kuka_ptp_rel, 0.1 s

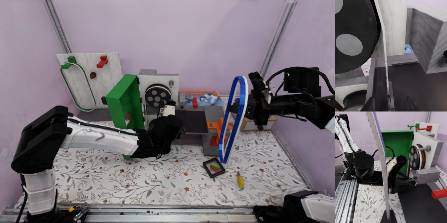R joints 15 60 60 -29 -65 -26, 215 -190 335, 17 96 -20, 98 -17 1, 2. L joints -66 111 72 13 -55 -18, 325 -2 189, 96 -16 -23, -18 -98 -5, 40. Camera -174 6 647, 77 1 -64, 0 -100 -1

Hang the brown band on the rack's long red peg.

R: PTP_REL {A1 0.00, A2 0.00, A3 0.00, A4 0.07, A5 0.00, A6 0.05}
R: GRIP(0.0)
L: PTP_REL {A1 -0.02, A2 0.10, A3 0.14, A4 -0.26, A5 -0.05, A6 -0.08}
L: GRIP(40.0)
